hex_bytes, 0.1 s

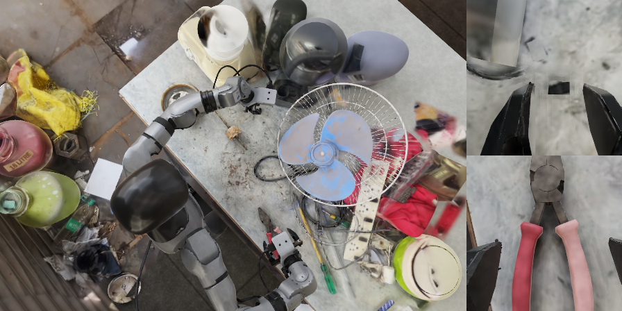R 133 905 -132, -27 81 51, 88 0 48, 79. L 86 912 300, 48 87 -8, -16 -1 -99, 34. Camera 938, -1 99 14, 100 1 0

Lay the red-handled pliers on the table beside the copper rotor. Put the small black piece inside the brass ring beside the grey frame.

7EC7FB81F8008008000007F380281B800800800967
